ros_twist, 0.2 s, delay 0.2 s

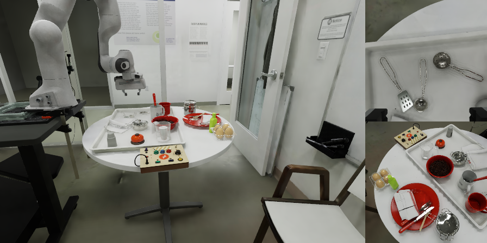R 336 274 171, 6 10 -99, 99 -15 4, 75. Camera 441 -1025 441, 18 92 -35, 98 -19 0

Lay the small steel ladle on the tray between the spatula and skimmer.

finished: true
